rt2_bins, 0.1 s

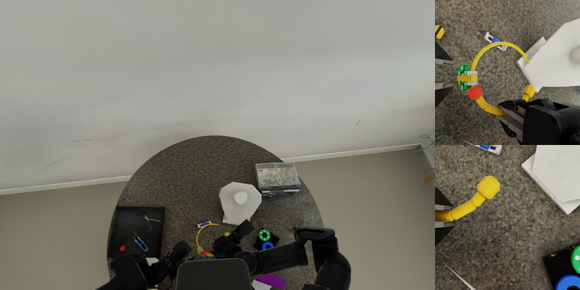R 267 -42 103, 7 6 -100, -79 -61 -9, 12. L 249 90 129, 40 -49 -78, -78 -62 -1, 21. Camera 48 -6 1388, 48 -3 -88, -4 -100 1

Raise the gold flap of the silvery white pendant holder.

0 128 128 128 128 128 128 255 128 126 128 127 128 129 209
